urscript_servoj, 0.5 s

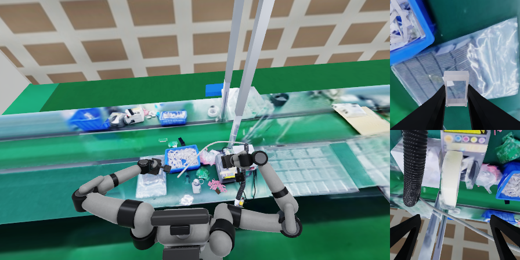R joints 44 95 99 -129 8 -73 -85, 340 -270 312, 51 -7 -86, -9 99 -13, 89. L joints -67 67 -81 -120 -7 31 -56, 382 206 126, 10 0 -99, -96 25 -10, 28. Camera -117 -59 1160, 63 0 -78, -4 -100 -3
servoj([0.7704, 1.6539, 1.7267, -2.2546, 0.1438, -1.2658, -1.4859]) # right
rq_move(2) # right
servoj([-1.1768, 1.1755, -1.4220, -2.1019, -0.1269, 0.5351, -0.9824]) # left
rq_move(177) # left

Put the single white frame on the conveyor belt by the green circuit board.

servoj([-1.1289, 1.0047, -1.3046, -1.9111, -0.1098, 0.5355, -1.0414]) # left
rq_move(190) # left
